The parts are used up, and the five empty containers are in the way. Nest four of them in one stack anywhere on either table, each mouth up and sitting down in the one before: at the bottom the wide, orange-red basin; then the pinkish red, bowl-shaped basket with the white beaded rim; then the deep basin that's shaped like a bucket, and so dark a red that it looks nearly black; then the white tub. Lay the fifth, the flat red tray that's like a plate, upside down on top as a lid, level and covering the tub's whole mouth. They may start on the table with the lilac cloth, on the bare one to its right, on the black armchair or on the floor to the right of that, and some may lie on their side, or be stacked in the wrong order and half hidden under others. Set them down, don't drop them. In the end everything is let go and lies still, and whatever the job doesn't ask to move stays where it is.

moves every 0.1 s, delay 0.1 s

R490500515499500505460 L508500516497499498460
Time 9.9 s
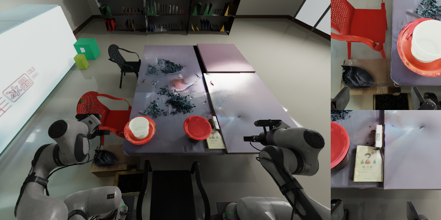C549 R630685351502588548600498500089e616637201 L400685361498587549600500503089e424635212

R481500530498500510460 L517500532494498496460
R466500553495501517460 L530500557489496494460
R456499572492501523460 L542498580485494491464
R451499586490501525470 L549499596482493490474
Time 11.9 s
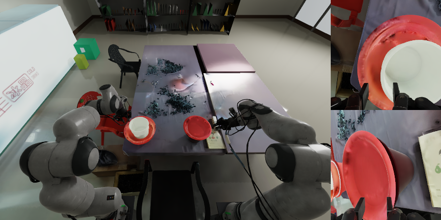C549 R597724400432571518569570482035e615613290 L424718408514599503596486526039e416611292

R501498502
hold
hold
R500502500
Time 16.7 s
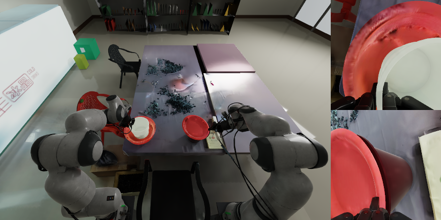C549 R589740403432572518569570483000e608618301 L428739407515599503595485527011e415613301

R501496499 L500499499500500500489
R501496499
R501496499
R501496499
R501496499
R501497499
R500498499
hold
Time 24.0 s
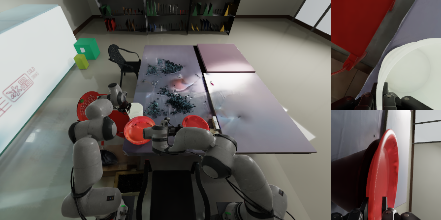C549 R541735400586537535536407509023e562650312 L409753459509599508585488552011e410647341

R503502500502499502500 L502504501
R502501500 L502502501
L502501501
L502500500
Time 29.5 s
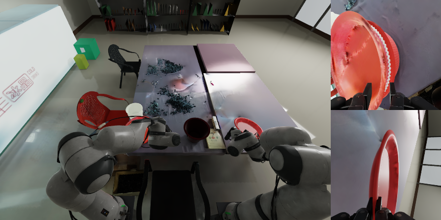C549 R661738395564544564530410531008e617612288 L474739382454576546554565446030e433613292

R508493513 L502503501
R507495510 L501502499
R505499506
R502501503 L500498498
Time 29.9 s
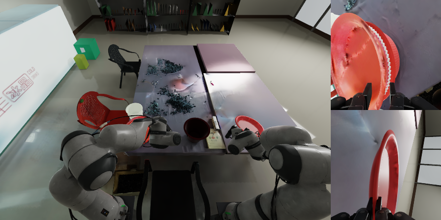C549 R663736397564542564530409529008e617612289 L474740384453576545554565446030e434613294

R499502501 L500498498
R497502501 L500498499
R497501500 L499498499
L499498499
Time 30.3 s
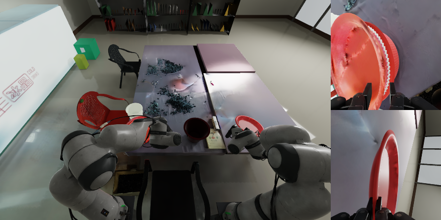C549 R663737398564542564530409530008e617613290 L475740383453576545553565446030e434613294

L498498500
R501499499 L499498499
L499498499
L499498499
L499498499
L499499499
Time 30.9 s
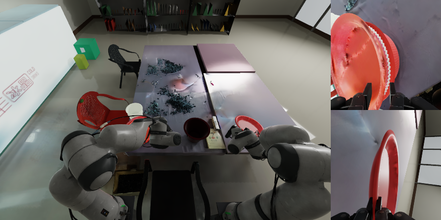C549 R663737398564542564530409530008e616613290 L475739383453576546554565447030e434613294

L498500499
L498500498
L498501498
L499501498
hold
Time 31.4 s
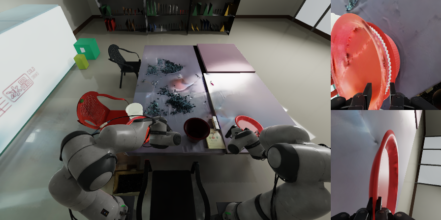C549 R663737398564542564530409530008e616613290 L474739383453576546554566447030e434613294

hold
hold
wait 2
R498514498497500503493 L496508505500500499525
R497529496494500506493 L492516509500500499525
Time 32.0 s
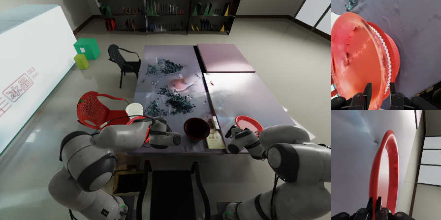C549 R663737398564542564530409530008e616613290 L474739383453575546553566447031e434613294

R497531496493500506493 L493517509499500499522
R499540496492500508493 L493524512499500498513
R500546498490500509493 L494530515
R501540500492500508493 L496528514
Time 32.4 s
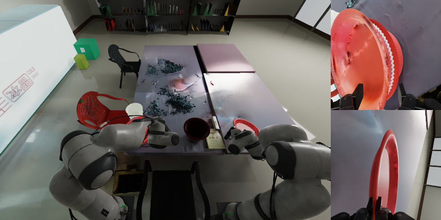C549 R661744396560550562535413536008e616614293 L470741385452575546552566447055e434614295

R501542501492500507493 L495530514
R500541501492500507493 L495529514
R499541501492500507493 L496527515499500497500
R500532502494500506493 L499522513499500497500
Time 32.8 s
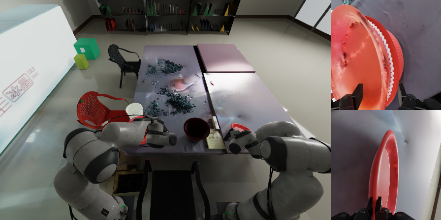C549 R660754395557559558541419542008e616617299 L467747387452575546552567447055e435615299

R499532500494500506492 L500520512499500497500
R498534497493500506492 L501518512500500497500
R497536496493500506491 L502517513500500497500
R497536495493500506491 L502517512499500497500
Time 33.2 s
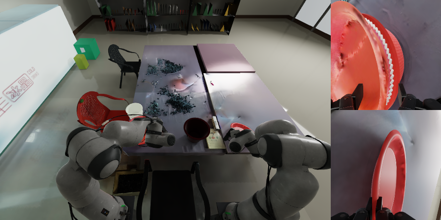C549 R660758396555562556544421544009e616618303 L465750389452575546552567446055e435616301

R497535495494500506491 L502517512499499497500
R497533495494500506490 L503516512499499497500
R497532495494500506490 L503515512500499497500
R496531495494500506490 L504516512500500497500
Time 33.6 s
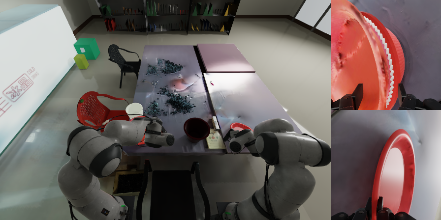C549 R660762395553565554546424546011e616620306 L464752390452575546552567446055e435617303

R496529495494500505490 L504515511499500497500
R496526495495499504490 L505514510499500497500
R497524495496500504490 L505512510499500497500
R497522495496500504490 L506511510499500497500
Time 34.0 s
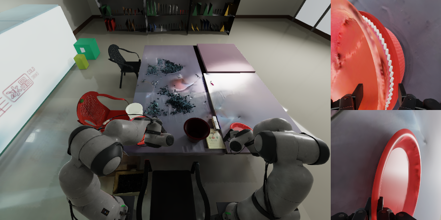C549 R660764395552567553547425547012e617621308 L463753390452575546552567446055e435617304

R497521495496500504490 L506510510499500497500
R497521495496500504490 L506510509499500497500
R497520495496500503490 L505509508
R497519496497500503490 L504507505
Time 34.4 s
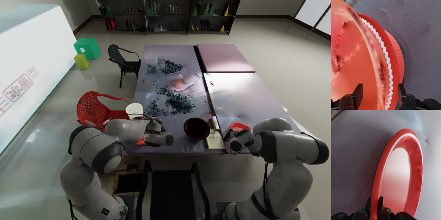C549 R660765395552568552548426548012e617622308 L464755392453575546553566446055e436618305

R497514497498500502490 L503504502
R498508498 L503501500
R498502499 L502499499
R499498500 L500497499
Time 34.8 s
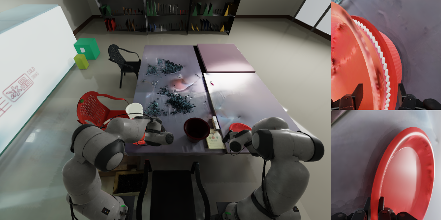C549 R660770394550570551549429550014e617624311 L465757393454576545554564445055e436619307

R499496500 L499497499
R499495500 L498497499
R499495500 L498497499
R499495500 L498497499
R499495500 L498497499
R499495500 L498497499
R499495500 L498497499
R499495500 L498498499
R499496500 L498498498
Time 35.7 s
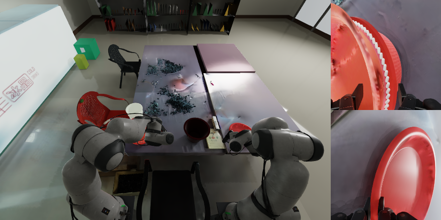C549 R659770394550570550550429550014e618624312 L465756393454576545554565446055e436619307

R500496500 L498499498
R501497500 L498500498
R501497500 L498500498
R501497500 L498500498
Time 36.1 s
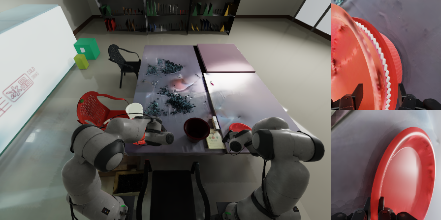C549 R659770394549571551550429550014e618624311 L465756393454576545554565446055e436619307

R502497501 L498500498
R502498501
R502498501
R502499501
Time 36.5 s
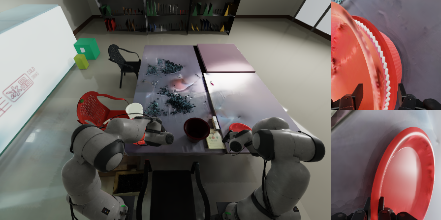C549 R659770394549571551550429550014e618624311 L465756393454576545554565446055e436619307

R502499501
R502499501
R502499501500500499516 L501500501500500500460
R502499501500500499516 L501500501500500500460
R501499501500500499516 L501500501500500500460
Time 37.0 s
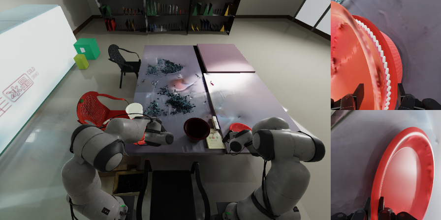C549 R659770394550570551550429550018e618624311 L465756393454576545553565446047e436619307

R501499500500500499507 L501500501500500500460
L501500501500500500468
L501500501500500500478
L501500500500500500487
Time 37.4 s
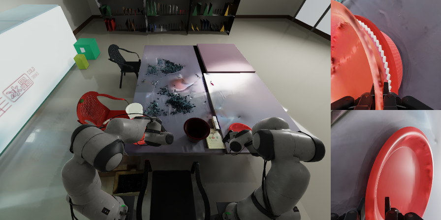C549 R659769394550570551549428549030e618624311 L465756393453576545553565446012e436619307

L501500500500500499488
L501500500500500499488
hold
hold
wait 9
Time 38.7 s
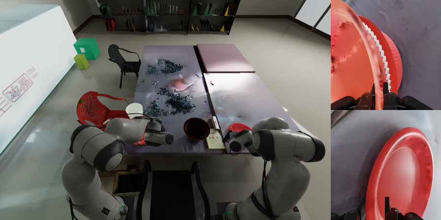C549 R659769394550570551549428550030e617623311 L465756393454576545554565446012e436618306

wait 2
R494498493 L499488500
R487495486499500501500 L499475500
R480479481501505506500 L508462506500506501490
R476462478503509511500 L517453511499512501490
R477437483507517519500 L538463524499525501490
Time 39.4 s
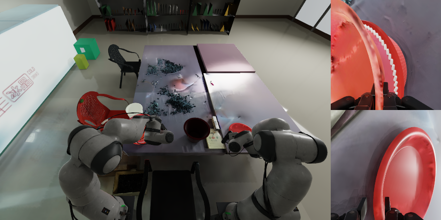C549 R655767390550572549554430547030e617620304 L467748395457576549552565444012e434617303

R478419487510523526500 L555477535498536501490
R481409491512526529500 L567491545499544501490
R486428493510518523500 L549500537499533502490
R487433492510517522500 L552507542499534503490
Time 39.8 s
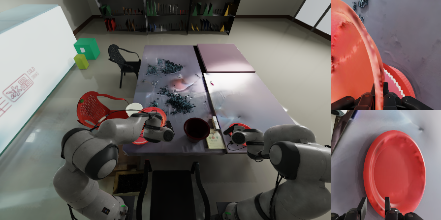C549 R650748389545578544576441527030e619612288 L482741403476576560532565431012e433615301

R491455491507513517500 L536510533499523503490
R485447493508518522500 L539526536499530502490
R480435496510523526500 L542541537500538502490
R460435501511531531500 L536554533500539502490
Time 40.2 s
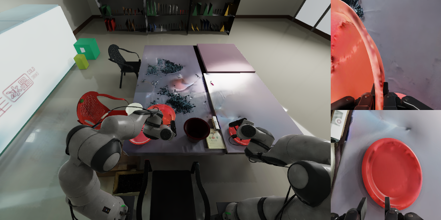C549 R646732388536583543590457507030e621609269 L493742410494576565509565425012e433618307

R441438503511536534500 L528562528499535502490
R422458503509537533500 L520549522499522500490
R413477503506537531500 L516532518499512499490
R411491500503538530500 L515515516500505499490
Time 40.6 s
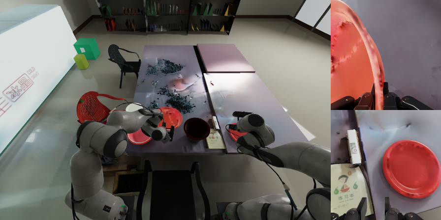C549 R629716388520589541596491472030e623609255 L498756414514577562483564425012e435626319

R413497497501539529500 L513504514
R416499491499540528500 L511500512
R418498486498541527500 L509501510
R422512486497542527500 L507503508
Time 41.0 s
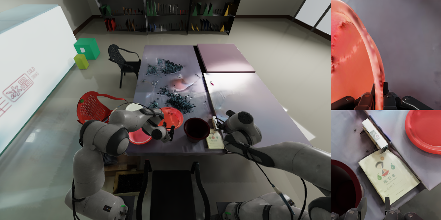C549 R601716384506593536577519439030e621609254 L500757416516577562482564425012e435629322

R426525486496544528500 L506505505
R443538492495539524500 L504505502
R458545501496533520500 L502503501
R476535509498523513500
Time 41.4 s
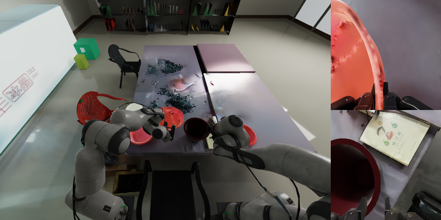C549 R579722377494595531542530414030e619609256 L502759418517577562481564426012e436630324

R488522513499514507500 L499498500
R493509515501509503500 L498498500
R494501514502506502500 L498498500
R494498514502504502500 L498498499
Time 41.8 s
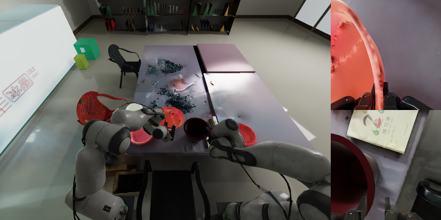C549 R576730376491595529528530409030e616608262 L502759418517577562481564426012e436631324

R495498514502504501500 L498498499
R495499513502503501500 L498498499
R497501510 L498498499
R499502507 L498498499
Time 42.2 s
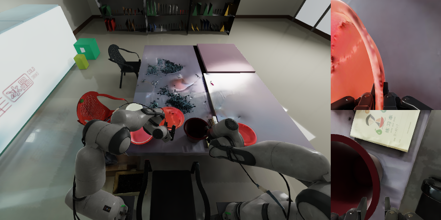C549 R575729378490595531525532409030e616608263 L502759418517577562481564426012e436630324

R501502504 L498498499
R502500502 L498498499
R503499500 L498498499
R503498499 L498498499
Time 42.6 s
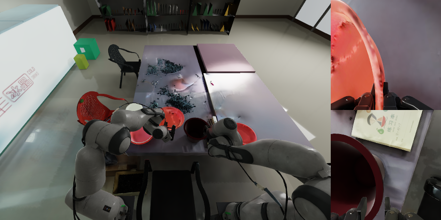C549 R574730380490595531524532409030e615608265 L502759418517577562481564426012e436630324

R502499498 L497499499
R502499498 L497500499
R501499498 L497501498
R501499498 L498501498
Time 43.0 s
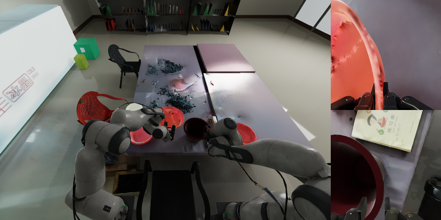C549 R575729380490595531524532409030e615608265 L502758418517577562481564426012e436630324

R501499498
R501499498
R501499498
R501499498
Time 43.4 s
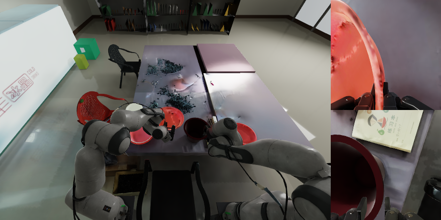C549 R575729380491595531525533409030e615608265 L502759418516577562481564426012e436630324

R501499498
R501499498 L501510499499498498490
R501499498 L501518498498497496490
R501500498 L502524497496496495490
L503522498496497496490
L504523500497498496490
